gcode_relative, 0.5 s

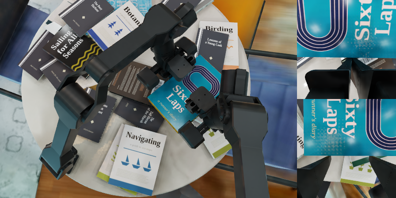R 299 -100 111, 6 17 -98, 91 -41 -1, 80. L 380 39 88, -15 -30 -94, -92 39 2, 0. Camera 154 5 771, 19 9 -98, 44 -90 0

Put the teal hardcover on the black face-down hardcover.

T1 G91 G1 X-7.0 Y106.9 Z-5.8 A-1.8 B-2.4 C6.4 S80.0
T2 G91 G1 X-19.1 Y113.9 Z-5.3 A-0.3 B-1.4 C5.9 S0.0
